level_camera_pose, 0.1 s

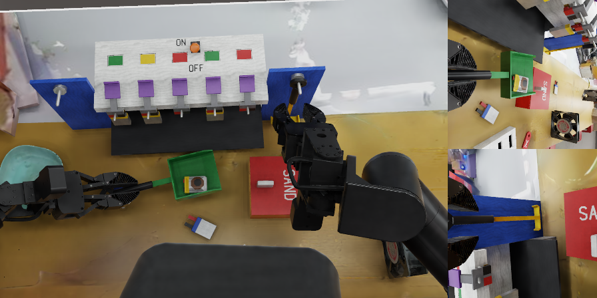R 130 868 317, -4 73 68, -100 -6 0, 33. L -187 1002 200, 83 52 19, 22 1 -97, 14. Camera 1104, 0 96 27, 100 0 0
R533717329496573568400494500033 L453751300583552519522501403014

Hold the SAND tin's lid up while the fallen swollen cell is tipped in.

R528720327493577563402482510033 L453751300583552520522501403000
